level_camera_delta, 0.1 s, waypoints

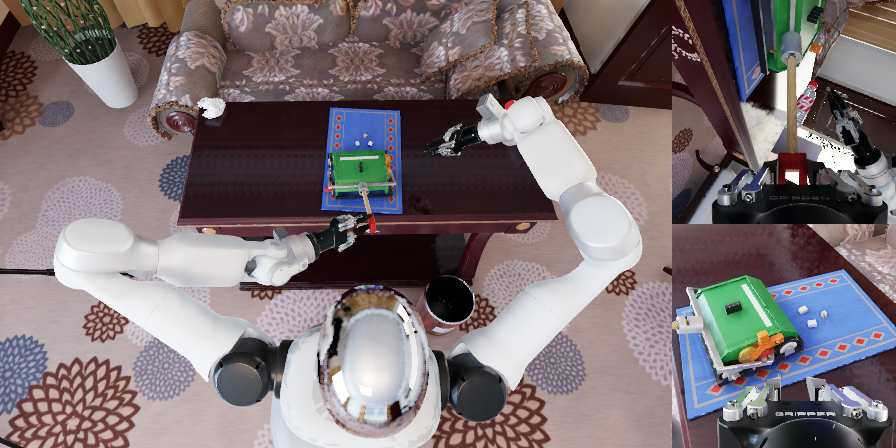R 277 912 720, -61 74 27, 41 0 91, 29. L 92 911 481, 83 23 51, -3 -90 44, 30. Camera 1054, 0 89 46, 100 -1 0

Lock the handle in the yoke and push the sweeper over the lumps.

R500500500500500500501 L488499504500500501470
